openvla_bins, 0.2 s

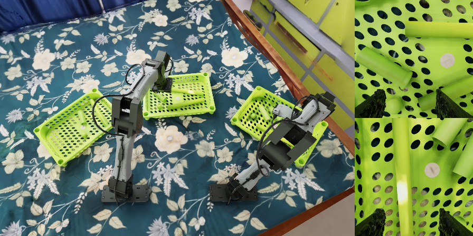R 472 39 932, -5 28 96, 60 -76 25, 50. L -65 -140 1074, 13 26 96, 98 11 -16, 49. Camera 966, -2 -48 -88

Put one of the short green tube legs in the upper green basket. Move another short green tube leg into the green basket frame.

128 129 129 128 127 129 139 139 136 131 132 152 178 135
